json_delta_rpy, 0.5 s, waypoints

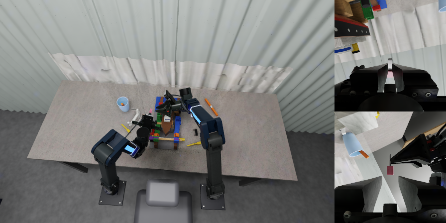R 420 49 262, -9 96 -28, -90 4 43, 31. L 394 97 232, 98 -10 -18, 13 97 19, 8. Camera -82 -27 1173, 47 2 -88, 4 -100 0

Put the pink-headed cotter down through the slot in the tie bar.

{"right": {"position": {"x": -4.4, "y": 39.7, "z": -10.9}, "rotation": {"roll": -0.1, "pitch": 0.1, "yaw": 0.2}, "grip": 0.38}, "left": {"grip": 0.00}}
